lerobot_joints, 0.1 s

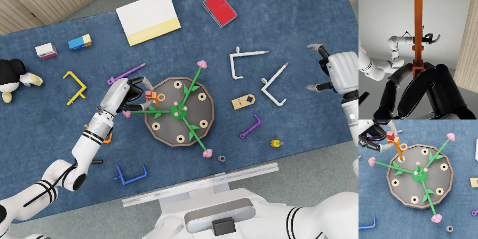R joints 12 -54 2 -108 -77 82 -6, 354 -384 250, 37 58 -73, 91 -5 42, 100, tips -28 71 139, -35 165 137, -30 83 79, -44 83 63, -60 81 54. L joints -42 -71 -10 -96 86 49 -43, 386 83 248, -24 -97 1, 97 -24 -1, 17, tips 16 99 117, 42 116 138, 32 81 77, 43 81 61, 56 86 48. Camera 225 42 1008, 10 -2 -99, -24 -97 0
{"right_j1.pos": 11.7, "right_j2.pos": -54.3, "right_j3.pos": 2.1, "right_j4.pos": -108.1, "right_j5.pos": -76.5, "right_j6.pos": 82.4, "right_j7.pos": -6.3, "right_grip.pos": 100, "right_thumb_x.pos": -27.6, "right_thumb_y.pos": 70.8, "right_thumb_z.pos": 138.5, "right_index_x.pos": -34.7, "right_index_y.pos": 164.8, "right_index_z.pos": 137.5, "right_middle_x.pos": -30.5, "right_middle_y.pos": 82.7, "right_middle_z.pos": 79.1, "right_ring_x.pos": -44.2, "right_ring_y.pos": 83.4, "right_ring_z.pos": 63.2, "right_little_x.pos": -60.2, "right_little_y.pos": 81.0, "right_little_z.pos": 54.0, "left_j1.pos": -41.8, "left_j2.pos": -71.3, "left_j3.pos": -9.8, "left_j4.pos": -96.1, "left_j5.pos": 86.3, "left_j6.pos": 48.9, "left_j7.pos": -42.9, "left_grip.pos": 17, "left_thumb_x.pos": 16.0, "left_thumb_y.pos": 99.3, "left_thumb_z.pos": 117.5, "left_index_x.pos": 41.7, "left_index_y.pos": 116.1, "left_index_z.pos": 138.0, "left_middle_x.pos": 31.6, "left_middle_y.pos": 80.5, "left_middle_z.pos": 76.7, "left_ring_x.pos": 42.8, "left_ring_y.pos": 80.7, "left_ring_z.pos": 61.3, "left_little_x.pos": 56.0, "left_little_y.pos": 86.0, "left_little_z.pos": 48.3}

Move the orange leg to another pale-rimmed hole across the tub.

{"right_j1.pos": 11.7, "right_j2.pos": -54.3, "right_j3.pos": 2.1, "right_j4.pos": -108.1, "right_j5.pos": -76.5, "right_j6.pos": 82.4, "right_j7.pos": -6.3, "right_grip.pos": 100, "right_thumb_x.pos": -27.6, "right_thumb_y.pos": 70.8, "right_thumb_z.pos": 138.5, "right_index_x.pos": -34.7, "right_index_y.pos": 164.8, "right_index_z.pos": 137.5, "right_middle_x.pos": -30.5, "right_middle_y.pos": 82.7, "right_middle_z.pos": 79.1, "right_ring_x.pos": -44.2, "right_ring_y.pos": 83.4, "right_ring_z.pos": 63.2, "right_little_x.pos": -60.2, "right_little_y.pos": 81.0, "right_little_z.pos": 54.0, "left_j1.pos": -44.9, "left_j2.pos": -72.1, "left_j3.pos": -9.2, "left_j4.pos": -88.2, "left_j5.pos": 90.9, "left_j6.pos": 48.1, "left_j7.pos": -51.4, "left_grip.pos": 0, "left_thumb_x.pos": 16.1, "left_thumb_y.pos": 99.1, "left_thumb_z.pos": 117.7, "left_index_x.pos": 41.7, "left_index_y.pos": 116.1, "left_index_z.pos": 138.0, "left_middle_x.pos": 31.6, "left_middle_y.pos": 80.5, "left_middle_z.pos": 76.7, "left_ring_x.pos": 42.8, "left_ring_y.pos": 80.7, "left_ring_z.pos": 61.3, "left_little_x.pos": 56.0, "left_little_y.pos": 86.0, "left_little_z.pos": 48.3}
